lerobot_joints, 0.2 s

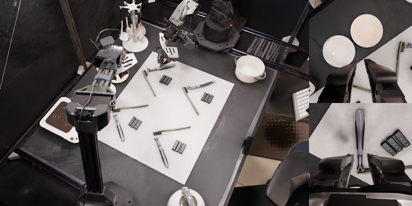R joints -20 -2 44 -10 34 -145, 139 -170 41, 16 19 -97, -69 73 3, 21. L joints 24 23 -1 9 51 -39, 236 14 90, 21 -19 -96, -57 -82 4, 13. Camera -244 589 989, 27 -49 -83, -88 -48 0
{"right_j1.pos": -20.1, "right_j2.pos": -1.6, "right_j3.pos": 43.9, "right_j4.pos": -9.8, "right_j5.pos": 34.4, "right_j6.pos": -145.5, "right_grip.pos": 38, "left_j1.pos": 24.1, "left_j2.pos": 22.9, "left_j3.pos": -0.8, "left_j4.pos": 9.2, "left_j5.pos": 51.4, "left_j6.pos": -38.7, "left_grip.pos": 23}

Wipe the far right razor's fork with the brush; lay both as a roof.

{"right_j1.pos": -20.1, "right_j2.pos": -1.6, "right_j3.pos": 43.9, "right_j4.pos": -9.8, "right_j5.pos": 34.4, "right_j6.pos": -145.5, "right_grip.pos": 39, "left_j1.pos": 24.5, "left_j2.pos": 23.0, "left_j3.pos": -0.3, "left_j4.pos": 9.2, "left_j5.pos": 50.6, "left_j6.pos": -38.8, "left_grip.pos": 26}
